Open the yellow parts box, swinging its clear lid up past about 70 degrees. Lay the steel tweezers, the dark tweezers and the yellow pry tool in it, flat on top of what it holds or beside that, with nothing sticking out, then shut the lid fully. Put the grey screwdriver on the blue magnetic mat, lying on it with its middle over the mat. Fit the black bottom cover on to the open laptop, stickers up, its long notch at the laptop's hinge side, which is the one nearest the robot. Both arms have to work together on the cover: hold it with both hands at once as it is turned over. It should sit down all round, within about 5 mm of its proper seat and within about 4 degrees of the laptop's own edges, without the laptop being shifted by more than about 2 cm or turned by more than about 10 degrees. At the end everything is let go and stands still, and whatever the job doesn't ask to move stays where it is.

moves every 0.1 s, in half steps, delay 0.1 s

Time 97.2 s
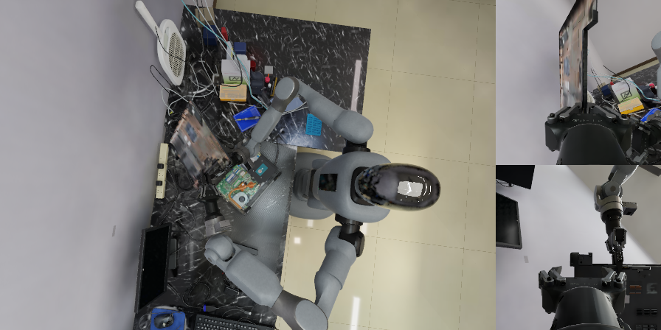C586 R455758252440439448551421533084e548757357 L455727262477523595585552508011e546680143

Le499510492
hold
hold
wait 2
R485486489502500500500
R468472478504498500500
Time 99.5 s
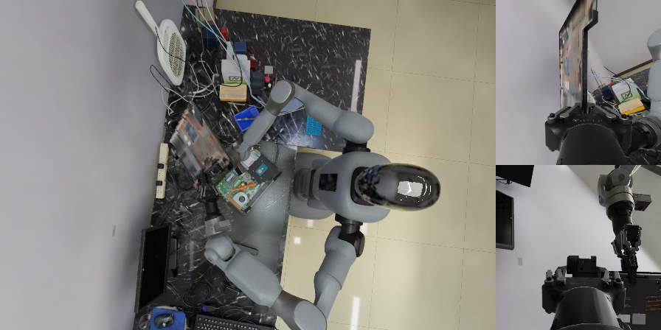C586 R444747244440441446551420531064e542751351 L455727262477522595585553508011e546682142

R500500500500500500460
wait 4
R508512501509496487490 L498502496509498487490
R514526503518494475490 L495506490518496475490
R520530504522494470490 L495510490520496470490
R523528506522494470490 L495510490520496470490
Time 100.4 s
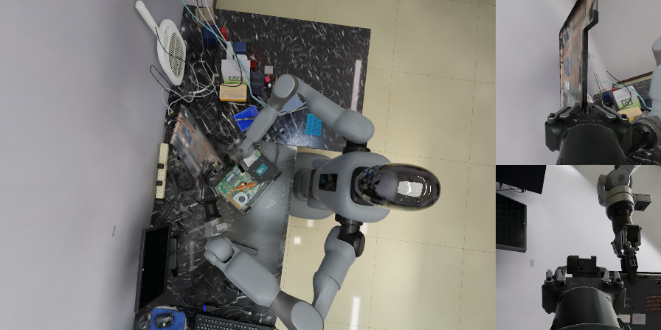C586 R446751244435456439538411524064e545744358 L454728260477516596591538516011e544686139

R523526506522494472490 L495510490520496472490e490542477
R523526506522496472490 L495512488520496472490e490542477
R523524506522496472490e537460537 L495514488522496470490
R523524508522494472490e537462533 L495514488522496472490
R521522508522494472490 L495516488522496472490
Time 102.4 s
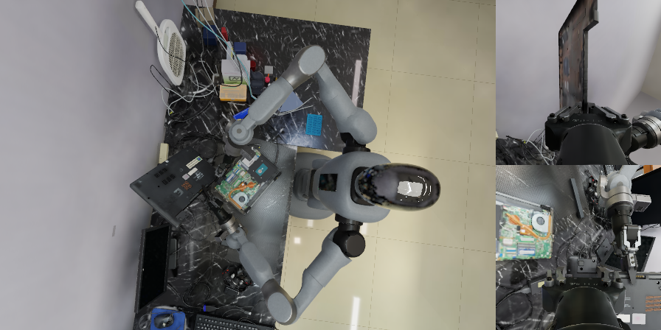C586 R467778253466575444453434441064e553703360 L447756245448467579569430516011e536726129

R504508504517496487490e475494468 L499526490517496485490
R500504502510498493490e485502485 L502514496509498491490
R500502502508498493490 L500512498508498493490
R500502502508498493490 L502514496508498493490
R500504502508498493490 L502514496508498493490
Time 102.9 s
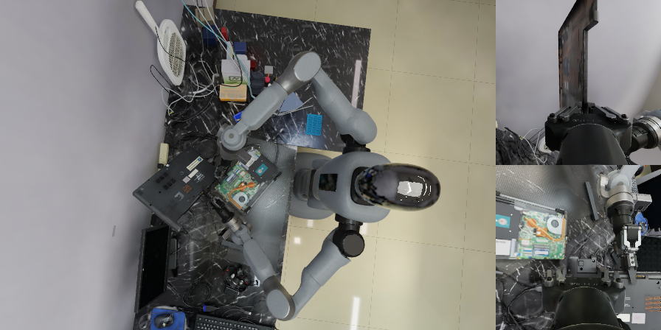C586 R468780254475584451449446434064e548700353 L447761243442464573561422511011e536732129

R500502502508498493490 L502512498508498493490
R500502502508498495490 L502512498508498495490
R500502502506498496490 L502510498508500495490
R500502502506498494490 L502512498506500494490
L502506500
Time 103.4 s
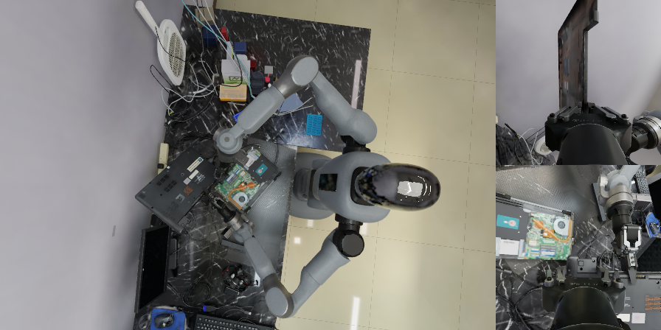C586 R469781254481588456447453430064e546699349 L447764242439463570557418507011e536735129

L502502500e504510496
L504502502e504510496
L504502502
L504502502
L504502502
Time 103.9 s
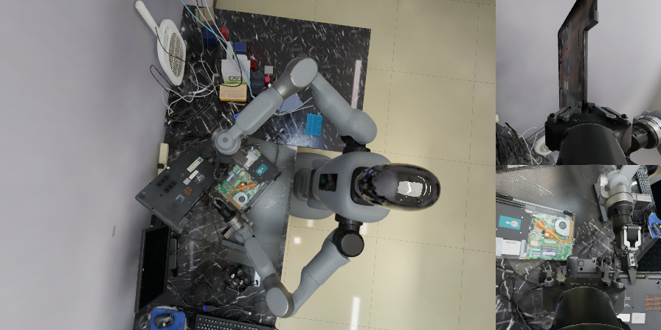C586 R469781254481588456447453429064e545699348 L447764242438463570556418506011e536736129

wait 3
L502500502500500500525
L502500502500500500525
L500500500500500500520
L500500500500500500506
hold
hold
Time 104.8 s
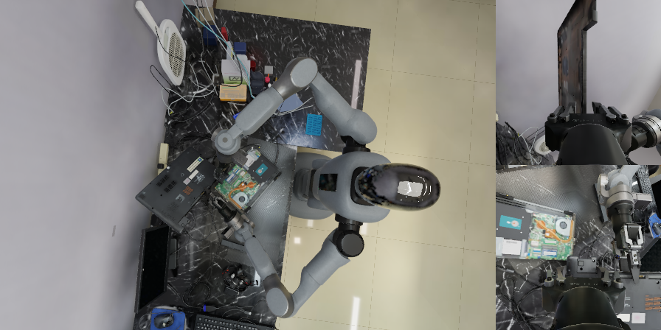C586 R469781255481588456447454429064e545699348 L447764242439463570556418506035e538736128

hold
L515510481
L531518463
L539526457
L541522461
L539520459
L537518459
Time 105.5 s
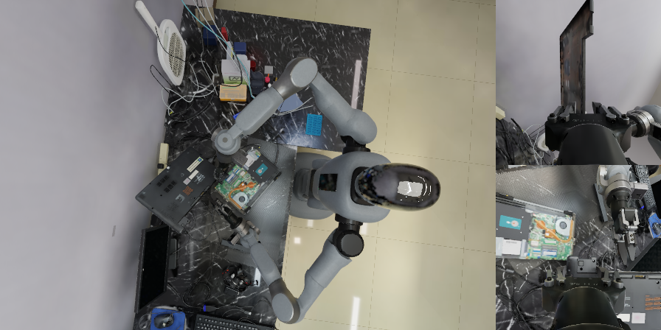C586 R469781255481588456447454429064e545699348 L456769231439463570557418506035e544736122

L533508459498498502500e525486482
L531500459e527480482
R510526503514500497490 L527484458496498506500
R521552506525502492490 L525478458494498506500
R529566506529502490490 L521468458493496509500
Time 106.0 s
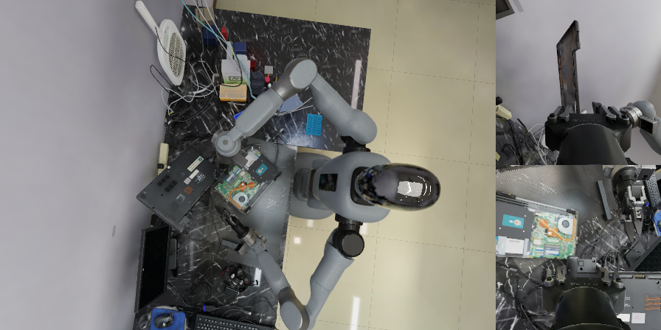C586 R471786255483592464445461426064e543699345 L464768220439463570560420510035e555733116

R527566510529502490490 L519462458493496509500
R527564510527502490490e471518460 L517458457493496509500
R529562510525502492490e469528464 L517458457493496509500
R535558505521502490490 L517458457495494508500
R541552505517500491490 L517458457495494508500
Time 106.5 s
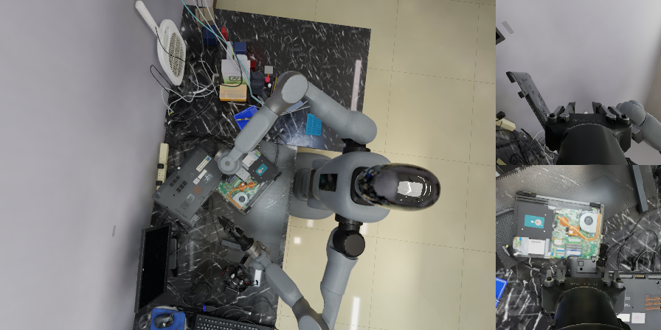C586 R478802258490599487441484421064e537701335 L468759208439464570565427519035e571732109

R545548509513500493490 L510474477496498506500
R549546510513502493490 L502488494
R555542510510502493490e494522506 L500496504
R559540509506500494490e497526518
R563534509
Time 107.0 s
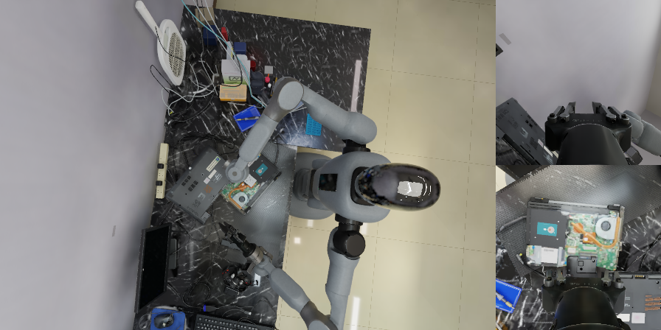C586 R488811260495600496440494421064e535703333 L470756205439463570567428521035e579732107

R565530507500502496490
R567530511
R569530511498500494490
R569530511498500494490e509530537
R569530511500502494490e509536537
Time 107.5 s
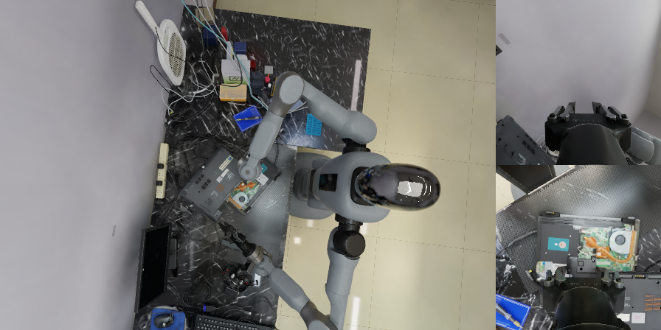C586 R505819262497600495438494422064e537707340 L470756205439463570567429521035e578732107

R573528508498502494490
R569526509
R567528511498500496490
R571530508498500494490
R569530511
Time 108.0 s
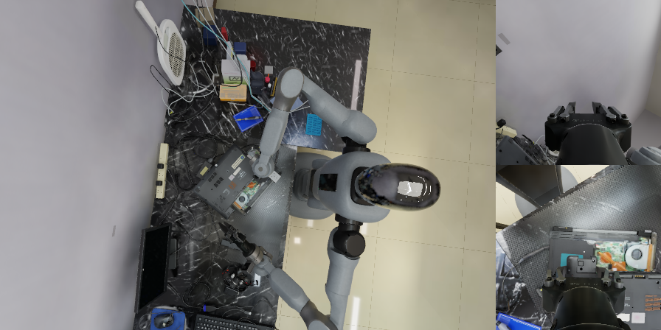C586 R522826263501600492437494423064e539713347 L470756205439463570567429521035e578732107

R569528511500502496490
R569528511498502494490e510530525
R567530511498500494490e510532525
R542518505
R534522503
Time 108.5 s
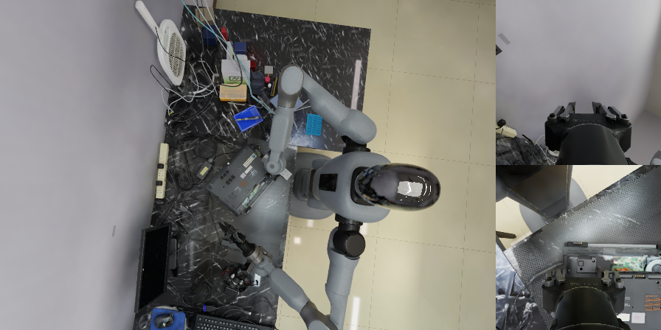C586 R535832265503600491436495424064e541718351 L470756205439463570567429521035e578732107

R530528504500502498490
R537530505
R520526502
R512524499
R508522499
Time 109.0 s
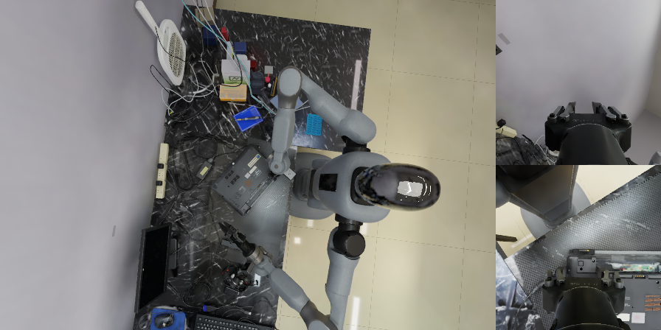C586 R541838264504599490435495424064e540722351 L470756205439463570567429521035e578732107

R506520502
R504516502e493494490
R506514500e493490489
R504512502
R504514502
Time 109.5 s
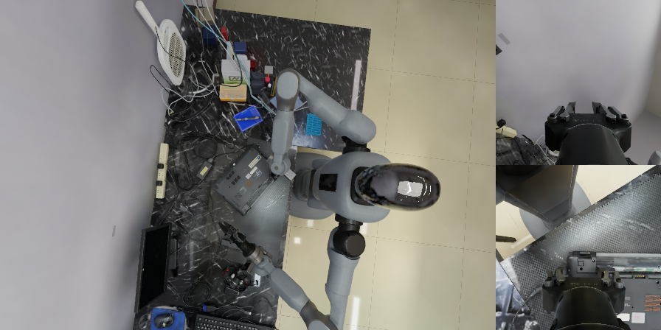C586 R542842264504599490435495424064e538723349 L470756205439463570567429521035e578732107

R504512502
R504508502
R502504502
R500502504
R500502504
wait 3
R504510498
R508518493
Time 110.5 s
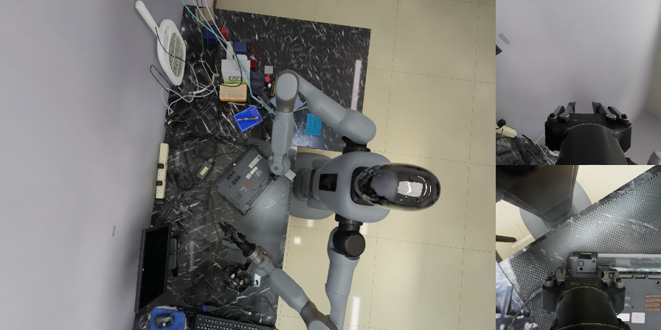C586 R542844264504599490435495424064e538724348 L470756205439463570567429521035e578732107

R508520493
R504518496
R500514498
R500512498
R500512498e493492489
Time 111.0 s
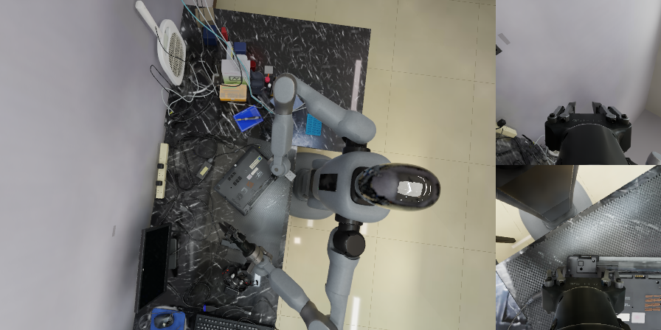C586 R543848263504599491435496424064e537726347 L470756205439463570567429521035e578732107

R500512500e493490487
R498510502
R498510500
R500506498
hold
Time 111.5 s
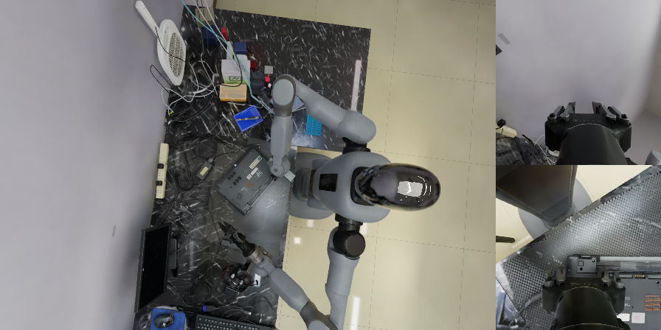C586 R543850263504599491435496424064e535726345 L470756205439463570567429521035e578732107

hold
hold
R500500498498498500515
R500500498498498500515
R500500500500500500512
R502500504
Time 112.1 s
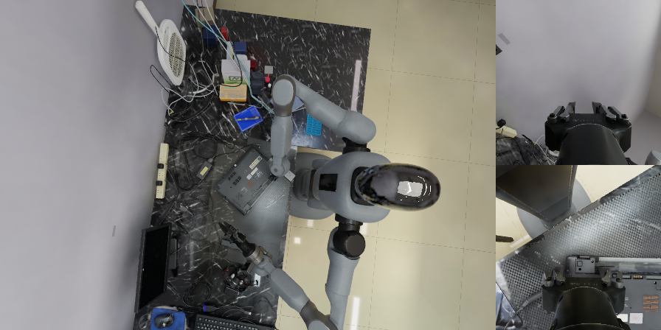C586 R542850263504599490436495424077e536726345 L470756205439463570567429521035e578732107

hold
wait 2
R500482500
R500466500
R492454499
R486452501
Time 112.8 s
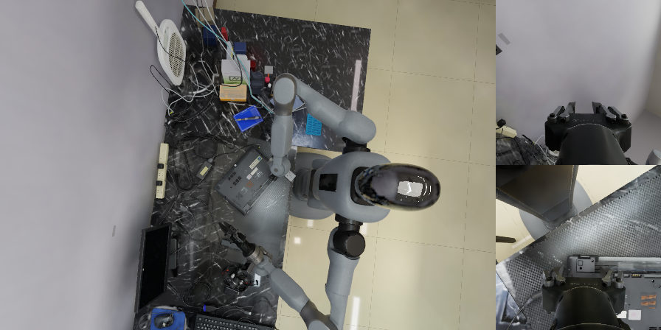C586 R543845263505599491435496424077e536722346 L470756205439463570567429521035e578732107

R478450500
R472448500
R468446499
R466446499
R466446499
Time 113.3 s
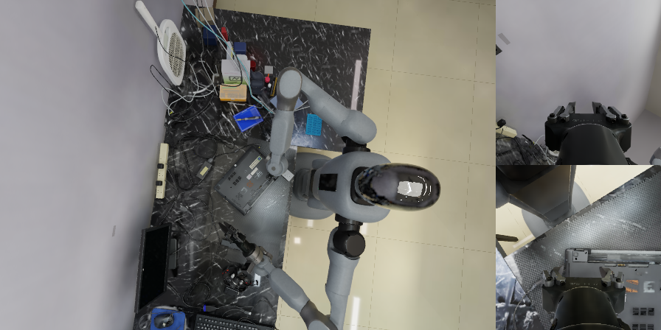C586 R537832263505599491435496424077e539714348 L470756205439463570567429521035e578732107

R466446501e514458503
R478468500e510472501
R488490501
hold
hold
